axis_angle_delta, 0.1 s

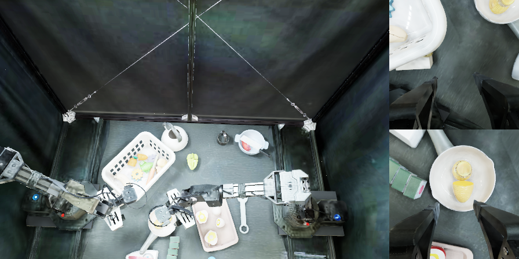R -49 53 83, -23 39 -89, 86 52 0, 44. L -38 259 113, 9 -19 -98, -86 -51 1, 48. Camera -236 -7 1249, 44 -1 -90, 3 -100 3

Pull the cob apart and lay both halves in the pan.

right position: 0.6 -1.9 2.2; rotation: 0.64 0.07 -0.76 0.9; gripper: 4.3
left position: 0.0 0.0 0.0; rotation: 0.08 -0.98 0.17 0.1; gripper: 4.8
